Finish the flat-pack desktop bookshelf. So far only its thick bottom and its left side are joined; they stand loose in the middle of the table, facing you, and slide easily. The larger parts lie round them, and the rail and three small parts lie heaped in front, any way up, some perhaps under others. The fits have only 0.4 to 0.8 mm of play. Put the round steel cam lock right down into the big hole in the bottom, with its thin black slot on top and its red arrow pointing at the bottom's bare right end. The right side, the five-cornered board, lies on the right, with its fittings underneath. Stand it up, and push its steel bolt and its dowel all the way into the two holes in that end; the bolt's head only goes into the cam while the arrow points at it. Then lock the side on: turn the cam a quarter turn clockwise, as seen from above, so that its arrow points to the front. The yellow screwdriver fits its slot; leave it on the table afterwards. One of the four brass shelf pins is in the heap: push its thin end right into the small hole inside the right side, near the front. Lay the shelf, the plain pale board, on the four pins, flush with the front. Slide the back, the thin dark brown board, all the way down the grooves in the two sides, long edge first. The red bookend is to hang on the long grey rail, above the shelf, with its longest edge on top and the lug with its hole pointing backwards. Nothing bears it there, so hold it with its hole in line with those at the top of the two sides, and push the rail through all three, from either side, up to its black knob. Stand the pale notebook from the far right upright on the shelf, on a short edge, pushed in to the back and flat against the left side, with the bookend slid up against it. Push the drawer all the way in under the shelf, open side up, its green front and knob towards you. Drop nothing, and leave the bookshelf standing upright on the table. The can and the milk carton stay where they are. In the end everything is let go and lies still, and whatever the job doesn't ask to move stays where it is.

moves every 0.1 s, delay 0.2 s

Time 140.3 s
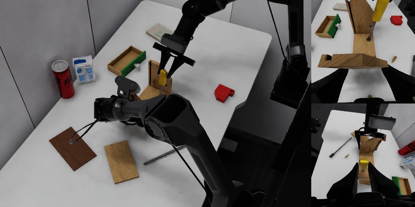C551 R506720457456566439414488549021 L485742440534575557586500449088

R500500499
R500501499
R500501499
R500502500
R500502500
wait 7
R500502500
hold
hold
hold
hold
hold
R500500500
R500499500
R499497501
R499496501
R499496501
R498496502
R498498502
R498499501
R498499500
R499499499
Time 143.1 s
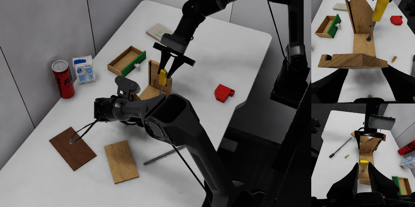C551 R505720457456566439414488550021 L485742440534575557586499449088

hold
R498499499
R498500499
R498500499
R498500499
R498500498
R498500498
R498500498
R498500498
R499500498
R500499497
R500499497
R500499497
R501499497
R501499497
R500500498
R500501499
hold
R500502500
R499502500
R499502500
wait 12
R499500500
R499498501
R499497501
R499496501501499500490
R498496502
R498496502
R498497502
R499499502
R499499501
R499499500
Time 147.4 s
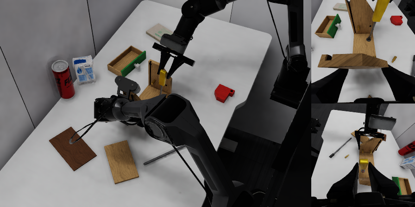C551 R505720457457566439414489549021 L485742440534575557586499449088

hold
hold
R498500500
hold
hold
R498500499
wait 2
R500500500
R501497500
R502496500
R502496500
R503496500
R503496500
R503497500
R502497501
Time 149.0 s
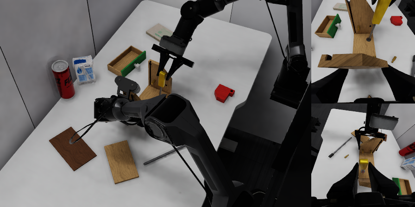C551 R505721456457567439413488548021 L485742440534575557586499449088

R502498501
R502499502
R501499502
R501500502
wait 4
R499500500499507499490
R496500499498514498490
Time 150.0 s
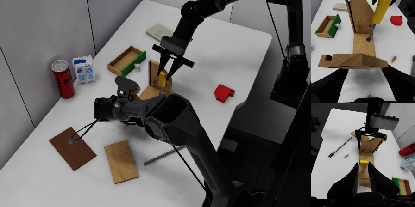C551 R505721456456566439414487549021 L485742440534575557586499449088

R493500500499520496490
R490499501499522495490
R489499502499523495490
R488498502499522495490
R489498503499521496490
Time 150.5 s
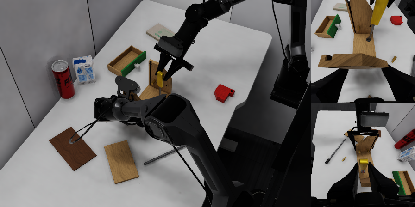C551 R503721456446568450427492568021 L485742440534575557586500449088

R490498504499521496490
R492498505498522497490
R493498505497522498490
R494498506496521499490
R495498506496521499490
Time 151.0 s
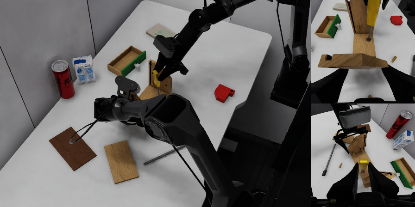C551 R499721458437571468454499589021 L485742440534575557586500449088

R496497505497521500490
R497497503498521500490
R498498502499520501490
R498498501499520501490
R499499501499517500490
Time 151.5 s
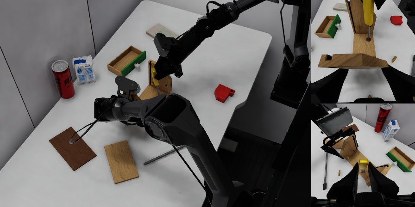C551 R499721460432571484479502598021 L485742440534575557586500449088

R498498501499515500490
R499499502499516500490
R499499503500518500490
R498499503500521499490
R498498503500522500490
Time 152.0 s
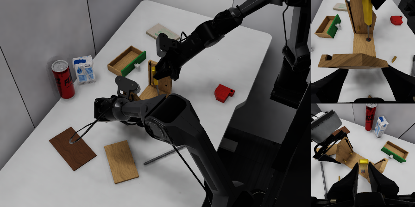C551 R499721461429571499501502600021 L485742440534575557586499449088

R499497503499523501490
R501498502499523502490
R501498502500523503490
R502498501500523503490
R502498501501523503490
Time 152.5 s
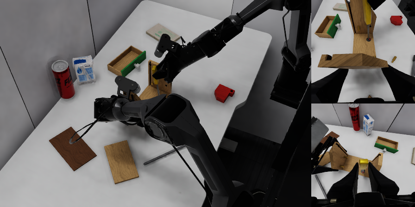C551 R499721462432570521531502595021 L485742440534575557586499449088

R502498501501522503490
R502498501501522502490
R502498501500522502490
R501498502499523501490
R500498501498516501490
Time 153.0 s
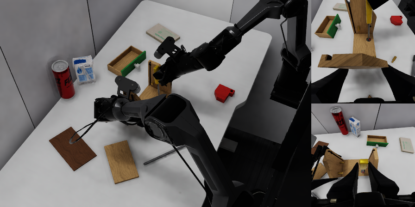C551 R501721462438567541556500583021 L485742440534575557586499449088

R500498502497511501490
R500498502497507501490
R500498501497506501490
R499498501497505501490
R500498501497505501490
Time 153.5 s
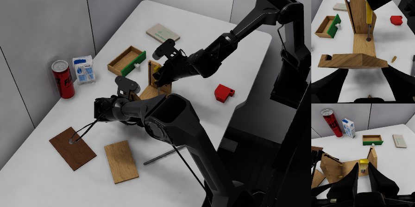C551 R501721462443567548565500576021 L485742440534575557586499449088

R500498501498504501490
R499498501498503501490
R499498501
hold
hold
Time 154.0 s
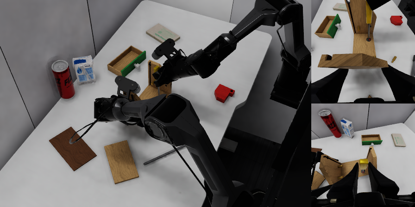C551 R501721462445567549567500574021 L485742440534575557586499449088

hold
R499498500499495502490
R499498500500490503490
R500497500500490502490
R499495499501492501490
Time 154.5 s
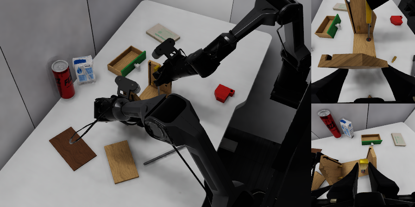C551 R501721463443567548566502575021 L485742440534575557586499449088

R498493498502494500490
R498491497503494500490
R498486497503494500490
R498480497503494500490
R498481497503494500490
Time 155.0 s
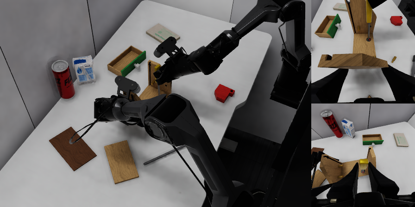C551 R502721463442567546564503577021 L485742440535575557586499449088

R498482497503495501490
R497482498503495501490
R497482499503495502490 L498501500
R497483499503495502490 L498501500
R497483498503495502490
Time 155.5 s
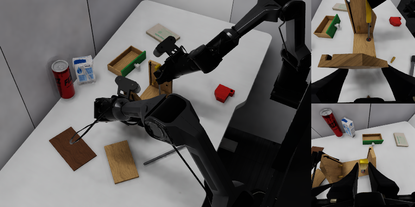C551 R502720463443569545564503577021 L486742440536574557586498449088

R497484498503496502490
R497486498502497502490 L499502499
R498490498502498502490 L500503499
R499502498502498499490 L504500499
R500509499502498498490 L504500499
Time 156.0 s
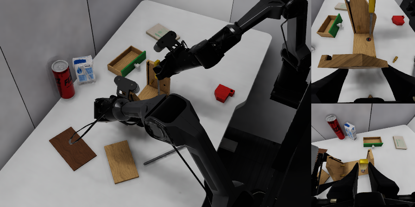C551 R501714463440566544562504578021 L484742440533575558587500450088

R500509500 L504500499
R500509500 L504500500
R501508499 L504500500
R501505499 L504500499
R500503499 L503500500
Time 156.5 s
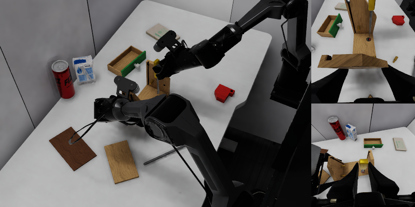C551 R501715463440566545561502579021 L484742440533575558587500450088

L503500500
L503500500
L502500500
hold
hold
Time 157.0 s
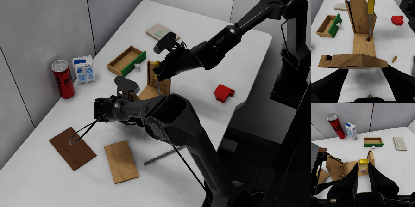C551 R501716463440567544561502580021 L485742440534575557586500450088

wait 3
R505498499493504498490
R510497497486508495490
R514497496481511493490
R516494497478513493490
R518495499478514492490
R518497499479514492490
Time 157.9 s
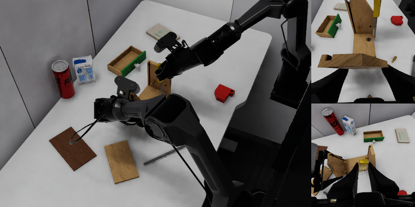C551 R505717460450579536569512571021 L485742440534575557586499449088

R518501499479514492490
R518503499478513492490
R518505500478513493490
R518507500478513493490
R518511501478513492490
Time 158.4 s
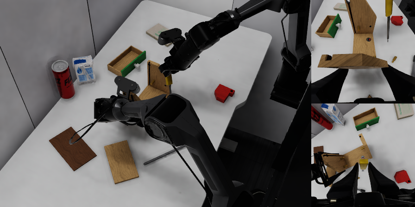C551 R511719460463590522582520554021 L485742440534575557586499449088

R518514502478512492490
R517516503477512493490
R515517504477512494490
R515517506477512494490
R514518508477512495490
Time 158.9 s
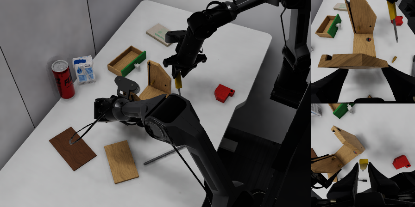C551 R520727463478598501593521531021 L485742440534575557586499449088

R514518510477512495490
R514519511477513495490
R514519513477513495490
R515520515478513494490
R515522517478512494490
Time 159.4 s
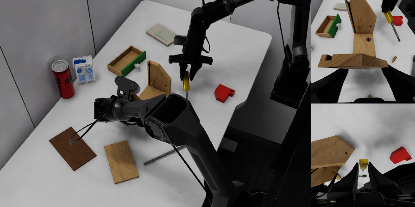C551 R527736469486596475598517508021 L485742440534575557586499449088

R515523518478512494490
R515521519478512494490
R515517516479511494490
R512512511482509495490
R509510507486506497490
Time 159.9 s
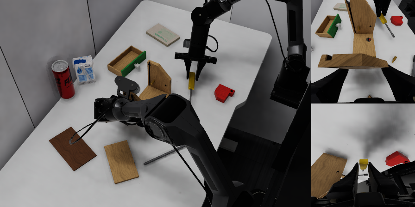C551 R534746479487587453599507487021 L485742440534575557586499449088

R507509504489505498490
R505508502490504498490
R504507501491504498490
R503504499493503499490
R501503497494502500490
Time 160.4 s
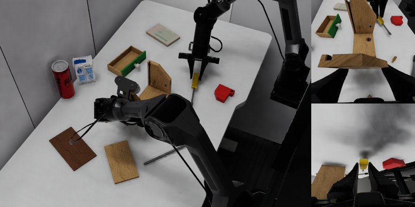C551 R537752483488582444598501480021 L485742440534575557586499449088

R500503496495501500490
R499505496496501500490
R499505496497502500490
R498503497497502500490
R498501498497502500490
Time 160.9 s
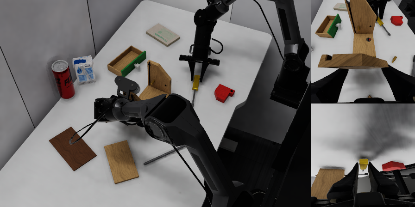C551 R538755483488581442598500480021 L485742440534575557586499449088

R498500498497502500490
R498500497497502500490
R498499497498502500490
R498500498498502500490
R498500498
R499499498
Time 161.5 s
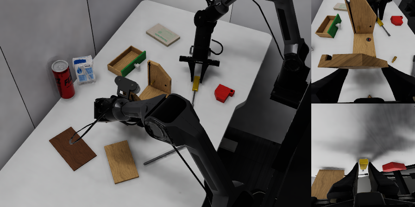C551 R538755483488580441598500479021 L485742440534575557586499449088

hold
hold
hold
R500499500500500500515
R500499500500500500515
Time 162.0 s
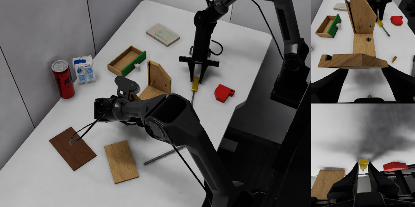C551 R537755482487579441598500478021 L485742440534575557586499449088

R500499500500500500510
hold
hold
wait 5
L500500500500500500514
L500500500500500500512
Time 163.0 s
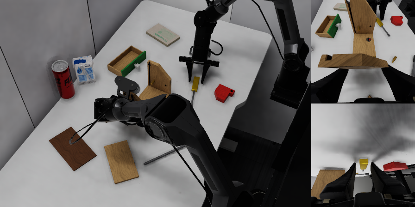C551 R537755482487579441598500478034 L485742440534575557586499449088

L500500500500499500508
L498501500
L498501500
L498501499
L498501499
L498501499
L498501500
hold
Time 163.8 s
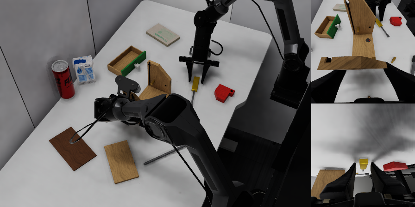C551 R537755482487579441598500478034 L486742440535574557586499449099

hold
hold
hold
R502489506
R504478511
R504475512503495504500
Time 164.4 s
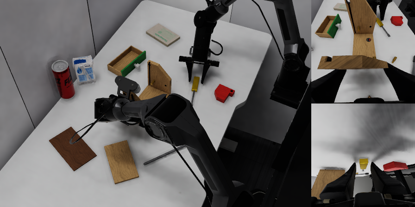C551 R537754482487579440598500478034 L485742440534575557586499450099

R503477510507491507500
R501482507510487510500
R499484505513484512500
R499486503514483514500
R499488502515482514500
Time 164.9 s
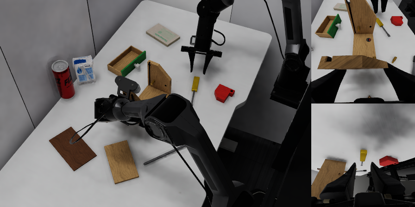C551 R538744486485583446599512491034 L485742440534575557586499450099

R499490503515483514500
R498491503515483514500
R498492503515483515500
R498492503515482515500
R497492503515483515500
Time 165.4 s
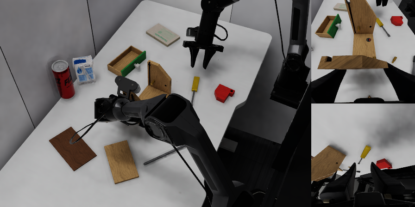C551 R538738486480588456594529515034 L485742440534575557586499450099

R496492503516483515500
R495492503516483515500
R495492503516483516500
R495492502516483516500 L496489493
R495493502516483515500 L493479486
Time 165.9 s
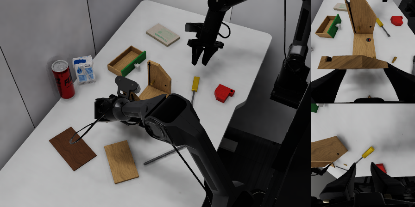C551 R538734486472590466581541543034 L485742440534575557586499450099

R495492501516483515500 L495476477497503503500
R495492502516483515500 L499480470494506505500
R495492502516483516500 L507490463490511510500
R494492502516483516500 L515499460487514513500
R493491501515483516500 L520504459486516515500
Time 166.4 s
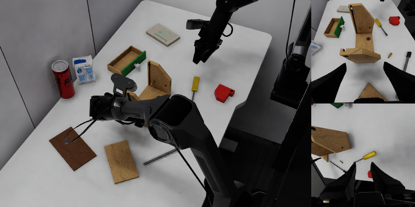C551 R537730485460588476556544570034 L483734431530580552584504446099

R493491500515484516500 L521506461486517516500
R493491500515484516500 L522508467486516517500
R493490500515484516500 L524509471486516518500
R493490501515484516500 L527511478486516518500
R494490501515485516500 L528511484486515518500
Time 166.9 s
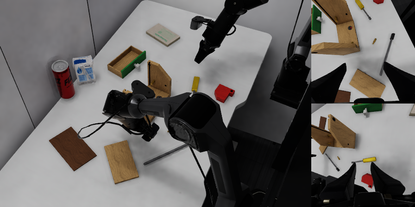C551 R536727484449584480531540586034 L492735417522592533571508430099

R494490501515485516500 L529513494486515518500
R494490502515485515500 L529513500487514518500
R494489502515485515500 L528514510487514518500
R495489502515485515500 L528514516487514519500
R496490503514486515500 L524513522488514518500
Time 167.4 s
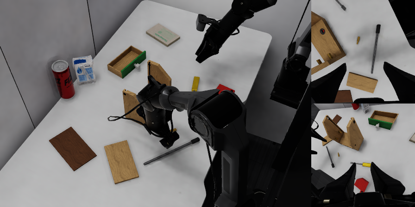C551 R535723482438575479501527596034 L506739415504599511552507415099

R497492503513488513500 L518514523489512515500
R497493502511490511500 L512512522491510513500
R498496503507494506500 L506508514494506509500
R498497503506496505500 L504507510494505507500
R499497502505496504500 L503506509493505507500
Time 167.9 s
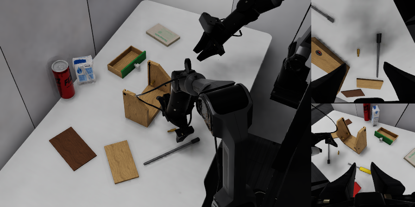C551 R534720482429567478480511597034 L515744424486599501537506407099

R499497501505495505500 L504506511493505507500
R499497501504496504500 L504505509494505506500
R499497501503496504500 L502505508495504505500
R499497501503497503500 L502505507495504505500
R499498500503497503500 L502504507495504505500
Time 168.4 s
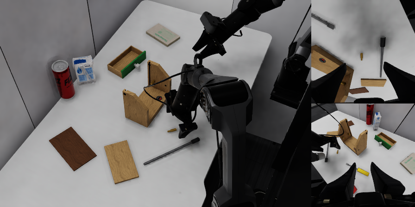C551 R533719482427564478474504597034 L517745428480598496532503405099

R500498500503497503500 L502504506495504505500
R500499500502498502500 L501504505496504504500
L499503502497503503500
L498503501497502503500
L498502500497502502500
